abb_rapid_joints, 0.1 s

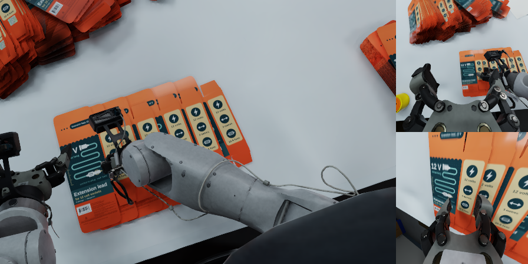R joints -46 -110 41 -38 -43 27 40, 438 189 33, 29 40 -87, 17 -91 -36, 55. L joints 94 -50 -89 -125 53 18 -51, 446 303 253, 79 -6 -61, -8 -100 0, 120. Camera 196 61 1063, 24 -8 -97, -31 -95 0
T_ROB_R: MoveAbsJ [-46.2,-109.8,41.3,-38.1,-43.3,27.5,40.4], vmax, fine, tool0;
T_ROB_R: g_MoveTo 55.2;
T_ROB_L: MoveAbsJ [94.5,-50.1,-88.9,-125.5,53.4,17.7,-50.9], vmax, fine, tool0;
T_ROB_L: g_MoveTo 119.7;

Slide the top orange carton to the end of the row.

T_ROB_R: MoveAbsJ [-43.8,-112.0,40.0,-33.3,-41.5,26.9,38.6], vmax, fine, tool0;
T_ROB_R: g_MoveTo 55.4;
T_ROB_L: g_MoveTo 120.6;
